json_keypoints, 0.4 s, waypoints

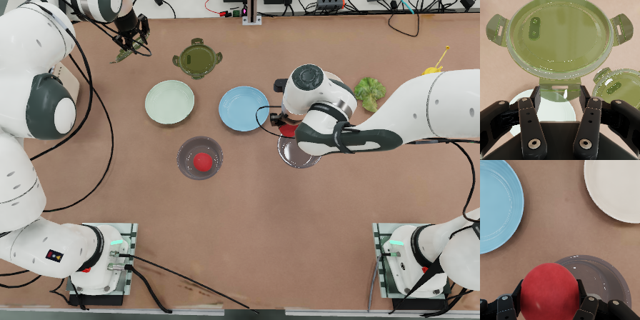R 397 -123 126, 12 -1 -99, 1 -100 2, 62. L 696 413 185, 0 0 -100, 76 -65 0, 53. Camera -31 20 1041, 32 3 -95, 0 -100 -3
{"right": {"points": [381.7, -121.6, 245.3, 396.5, -82.6, 125.6, 397.0, -164.2, 126.9]}, "left": {"points": [695.5, 412.7, 304.7, 723.5, 389.2, 184.7, 667.8, 436.4, 184.7]}}

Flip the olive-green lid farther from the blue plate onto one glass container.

{"right": {"points": [338.3, -161.0, 248.4, 350.6, -118.8, 129.5, 358.9, -200.2, 129.6]}, "left": {"points": [695.5, 412.6, 304.7, 708.2, 402.1, 184.7, 683.0, 423.5, 184.7]}}
